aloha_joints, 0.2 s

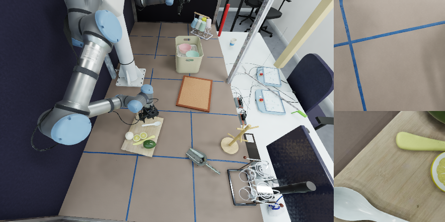R joints 30 -114 121 -67 109 122, 248 -544 75, -6 -15 -99, -84 -52 13, 74. L joints -86 -90 -114 -71 -136 5, 467 689 318, 0 0 -100, -21 -98 0, 87. Camera 425 -1094 1037, -3 56 -83, 100 6 0
[-1.502, -1.574, -1.995, -1.237, -2.368, 0.096, 0.99, 0.527, -1.982, 2.104, -1.161, 1.897, 2.131, 0.84]

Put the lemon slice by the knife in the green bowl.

[-1.502, -1.574, -1.995, -1.237, -2.368, 0.096, 1.00, 0.491, -2.169, 2.122, -1.010, 1.876, 2.313, 0.85]
